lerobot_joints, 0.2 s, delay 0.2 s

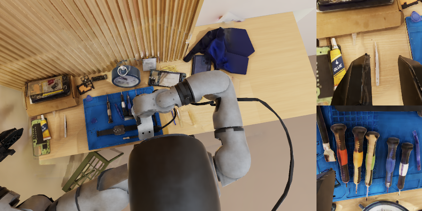R joints -94 -22 77 -18 -7 10 73, 177 77 114, 0 21 -98, -5 98 21, 79. L joints 51 87 72 34 -40 40 -77, 175 447 204, 65 -19 -74, -12 -98 14, 20. Camera 105 17 704, 16 -3 -99, -16 -99 0
{"right_j1.pos": -93.7, "right_j2.pos": -22.3, "right_j3.pos": 77.0, "right_j4.pos": -17.6, "right_j5.pos": -7.2, "right_j6.pos": 10.4, "right_j7.pos": 73.1, "right_grip.pos": 99, "left_j1.pos": 51.1, "left_j2.pos": 87.4, "left_j3.pos": 72.0, "left_j4.pos": 33.8, "left_j5.pos": -40.0, "left_j6.pos": 39.9, "left_j7.pos": -77.5, "left_grip.pos": 25}

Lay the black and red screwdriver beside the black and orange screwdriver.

{"right_j1.pos": -94.2, "right_j2.pos": -22.7, "right_j3.pos": 75.0, "right_j4.pos": -19.1, "right_j5.pos": -6.0, "right_j6.pos": 11.3, "right_j7.pos": 72.1, "right_grip.pos": 100, "left_j1.pos": 51.1, "left_j2.pos": 87.4, "left_j3.pos": 72.0, "left_j4.pos": 33.8, "left_j5.pos": -40.0, "left_j6.pos": 39.9, "left_j7.pos": -77.5, "left_grip.pos": 25}
